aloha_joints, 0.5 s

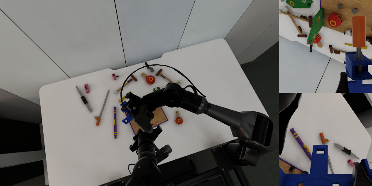R joints 39 119 -105 32 47 -106, 322 126 322, 16 73 -66, 63 44 64, 32. L joints -65 79 -54 30 47 83, 235 80 263, 55 -19 -81, -24 90 -37, 35. Camera 197 119 916, 29 -10 -95, -33 -94 0
[-1.139, 1.382, -0.939, 0.529, 0.813, 1.449, 0.35, 0.676, 2.070, -1.831, 0.558, 0.817, -1.859, 0.32]

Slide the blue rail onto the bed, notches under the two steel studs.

[-1.106, 1.408, -0.911, 0.527, 0.747, 1.445, 0.33, 0.676, 2.070, -1.831, 0.558, 0.817, -1.859, 0.00]
